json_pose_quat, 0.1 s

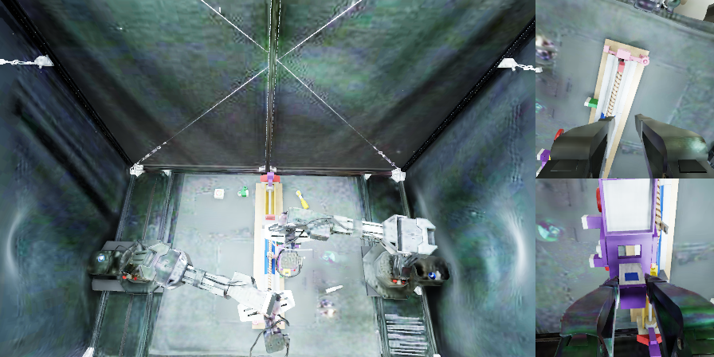R 53 -63 252, -4 -1 -100, 2 100 -1, 22. L -138 4 244, 4 -1 -100, -28 96 -2, 21. Camera -208 17 1216, 45 -1 -89, 2 -100 2
{"right": {"position": [0.053, -0.063, 0.252], "rotation": [0.020, -0.009, -1.000, 0.007], "gripper": 0.022}, "left": {"position": [-0.138, 0.004, 0.244], "rotation": [0.019, -0.140, 0.990, -0.006], "gripper": 0.021}}

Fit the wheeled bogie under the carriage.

{"right": {"position": [0.058, -0.065, 0.251], "rotation": [0.008, 0.009, -1.000, -0.002], "gripper": 0.000}}
